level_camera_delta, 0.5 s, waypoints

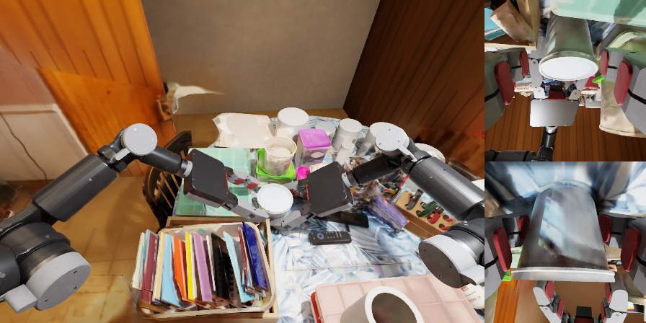R 110 698 442, -70 71 8, -12 -1 -99, 88. L 49 618 432, 74 67 10, -12 -2 99, 106. Base. Camera 729, 0 71 70, 100 1 0

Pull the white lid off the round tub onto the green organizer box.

R501501501500500500488 L499501500500500500500 B500500500
